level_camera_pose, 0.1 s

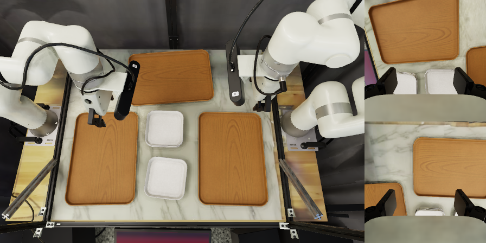R 225 659 322, 1 100 2, 1 2 -100, 89. L -244 691 278, -6 99 -15, 10 16 98, 89. Camera 954, 0 94 34, 100 0 0
R556665330501600502501502400089 L439673320494599485510516598089

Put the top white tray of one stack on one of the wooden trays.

L454682312492597475512525596089
